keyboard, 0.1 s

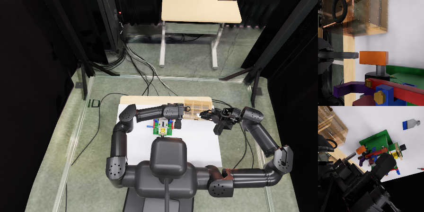R 294 1060 481, -70 64 33, -53 -77 35, 13. L 147 1199 614, 4 82 57, -100 0 7, 10. Camera 1337, 1 89 46, 100 -1 0

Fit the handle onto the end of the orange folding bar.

R> x1 L> s1 x10
